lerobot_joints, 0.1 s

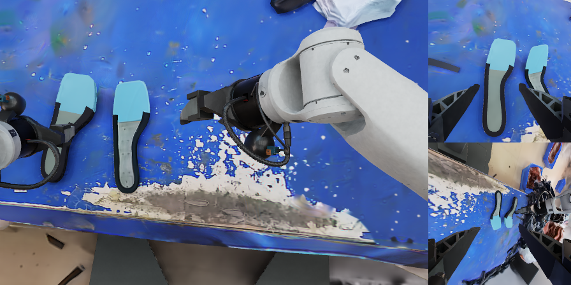R joints -44 -47 32 -110 -36 -44 56, 369 23 246, 6 62 -79, -21 78 59, 82. L joints 105 -42 -87 -100 -60 48 7, 400 336 78, 50 -14 -86, -6 -99 13, 82. Camera 110 -10 927, 31 2 -95, 6 -100 0
{"right_j1.pos": -44.4, "right_j2.pos": -47.1, "right_j3.pos": 32.5, "right_j4.pos": -109.7, "right_j5.pos": -36.0, "right_j6.pos": -44.1, "right_j7.pos": 56.0, "right_grip.pos": 100, "left_j1.pos": 105.3, "left_j2.pos": -42.0, "left_j3.pos": -86.7, "left_j4.pos": -99.9, "left_j5.pos": -60.2, "left_j6.pos": 47.5, "left_j7.pos": 7.3, "left_grip.pos": 100}

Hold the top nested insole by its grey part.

{"right_j1.pos": -44.4, "right_j2.pos": -47.1, "right_j3.pos": 32.5, "right_j4.pos": -109.7, "right_j5.pos": -36.0, "right_j6.pos": -44.1, "right_j7.pos": 56.0, "right_grip.pos": 100, "left_j1.pos": 105.4, "left_j2.pos": -40.5, "left_j3.pos": -84.2, "left_j4.pos": -99.2, "left_j5.pos": -62.9, "left_j6.pos": 48.6, "left_j7.pos": 11.0, "left_grip.pos": 100}
